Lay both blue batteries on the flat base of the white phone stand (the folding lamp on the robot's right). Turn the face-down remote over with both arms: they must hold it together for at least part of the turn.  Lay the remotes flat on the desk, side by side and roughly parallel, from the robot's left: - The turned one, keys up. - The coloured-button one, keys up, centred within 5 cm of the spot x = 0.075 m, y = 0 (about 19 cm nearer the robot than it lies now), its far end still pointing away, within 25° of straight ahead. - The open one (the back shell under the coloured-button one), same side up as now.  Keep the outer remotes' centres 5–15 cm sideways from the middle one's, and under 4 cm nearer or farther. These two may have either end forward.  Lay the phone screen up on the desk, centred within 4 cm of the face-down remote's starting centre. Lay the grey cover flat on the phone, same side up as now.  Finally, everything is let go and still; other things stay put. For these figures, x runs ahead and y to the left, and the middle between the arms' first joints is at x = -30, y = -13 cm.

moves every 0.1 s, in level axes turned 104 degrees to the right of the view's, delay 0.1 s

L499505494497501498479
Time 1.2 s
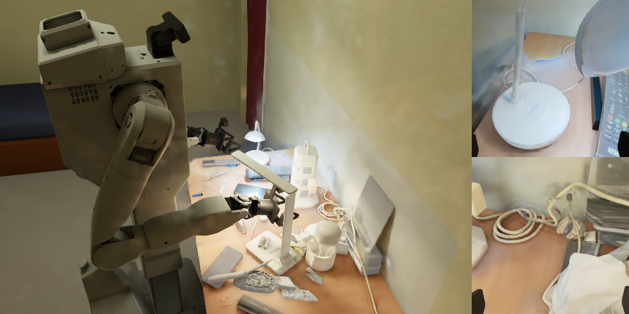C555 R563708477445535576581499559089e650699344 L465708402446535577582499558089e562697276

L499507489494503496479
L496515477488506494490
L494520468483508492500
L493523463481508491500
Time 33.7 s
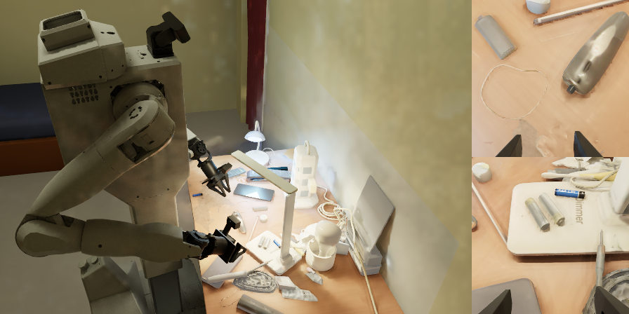C555 R607721440434558547558500581054e675667312 L532730406521573565595501468033e478680272

L485509399498460499500e532450407
L486507402498460500500e533451414
L486511395497456500500e538448414
L487513389497452499500e545447414
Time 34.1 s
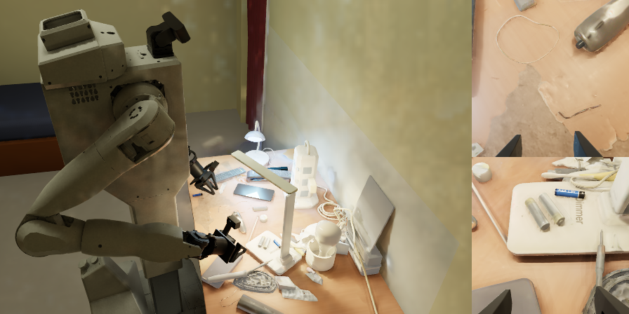C555 R607721440434558547558500581054e675667312 L530731393509572569599501487033e483674258

L489515398497456499500e545452423
L490516406496460499500e544457432
L492514419496466499500e538463443
L494511432496473500500e530468454
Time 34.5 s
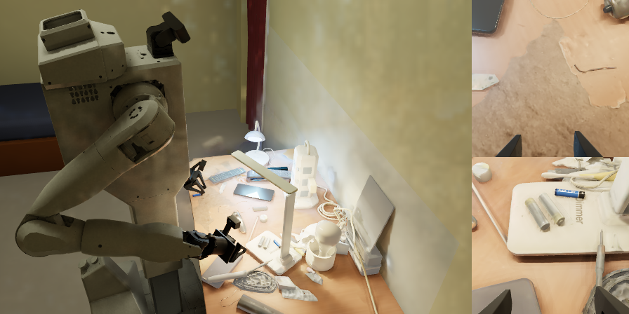C555 R607721440434558547558500581054e675667312 L528734380494572569600500509033e490668246

L497508445496479500500e523474465
L499505460497486499500e516481476
L502503476498493499500e509488486
L503500492
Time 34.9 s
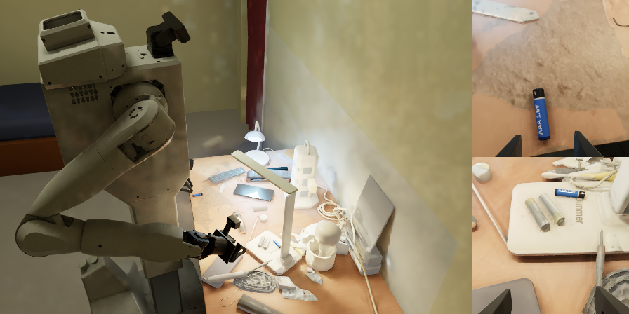C555 R607721440434558547558500581054e675667312 L527736366480574564596500529033e496662237

L500498502
L499497503
L499497502
L499497502
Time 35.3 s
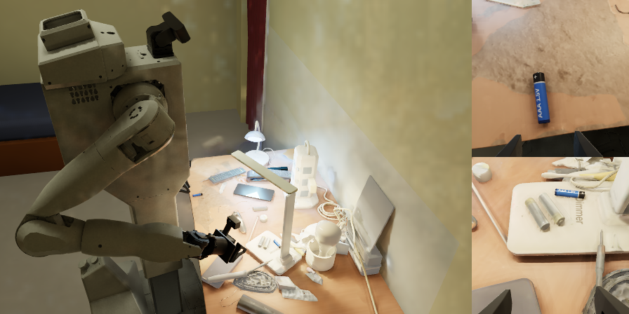C555 R607721440434558547558500581054e675667312 L527737364480574564595500530033e497661236

L499498502
hold
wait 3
L498503504
L495506508500499500500
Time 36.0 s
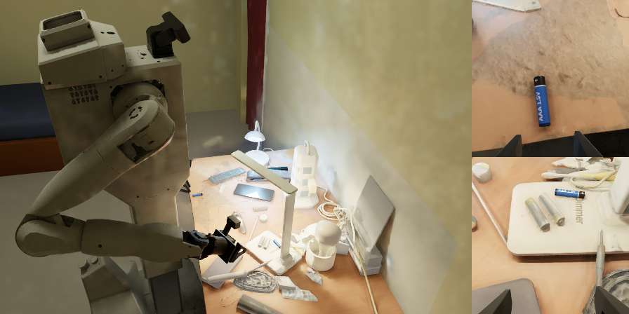C555 R607721440434558547558500581054e675667312 L527736365480574564596500530033e497661236

L493510514500498500500
L493514515500497499500e520518505
L495513514e522517504
L498508508
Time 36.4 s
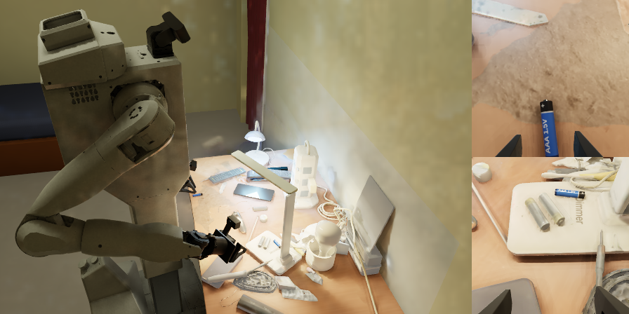C555 R607721440434558547558500581054e675667312 L523739371478573565595501532033e500666238

L501508503
L500509503
L499510504e512508502
L500508505e514508502
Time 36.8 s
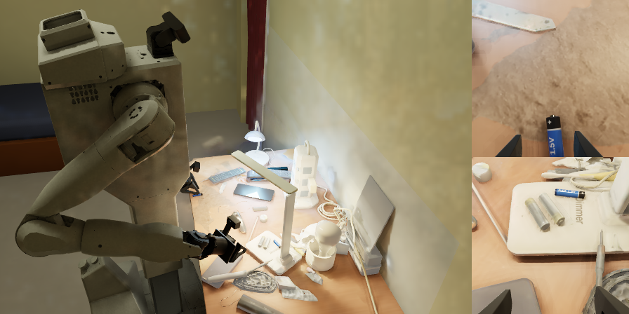C555 R607721440434558547558500581054e675667312 L522742373478573564595500532033e503669239

L501506504500498500500
L502508502
L501509502
L501506501499500499467
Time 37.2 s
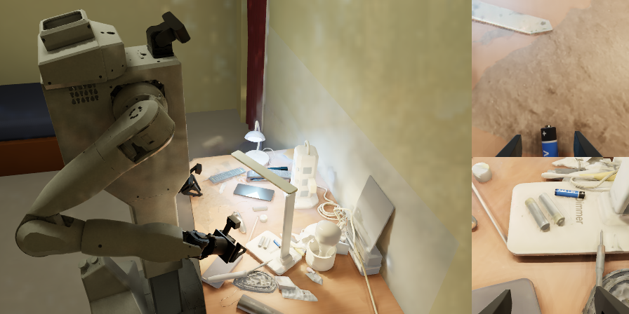C555 R607721440434558547558500581054e675667312 L521744375477573564594500533033e507671240

L500502501500500499467
L501501500500500499482
L502502499499500500492
L503502499499500500492
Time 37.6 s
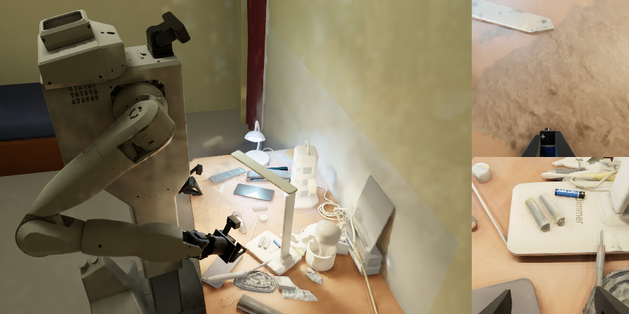C555 R607721440434558547558500581054e675667312 L521745375477573564594501533010e507672240

L502501499500500499492
hold
L501502499
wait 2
L500494499
L500486500
L504476509500506500492
L506470518501512501492
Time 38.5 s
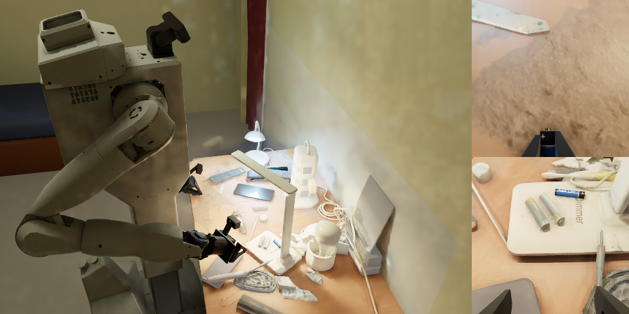C555 R607721440434558547558500581054e675667312 L523742375479574564595500532009e506672241

L507475529503518501492
L503484526503514501492
L504486532503518502492e476510524
L511486539502525501492
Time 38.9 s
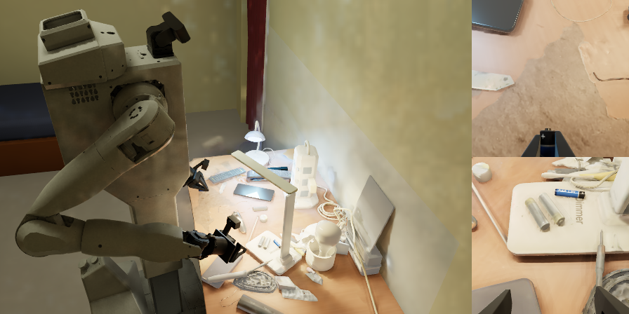C555 R607721440434558547558500581054e675667312 L526734384493572568599499512009e498673246

L514484548503530501492
L511482557504531502492e455518560
L518481564504535502492e453520573
L530483574503535502492e463531588
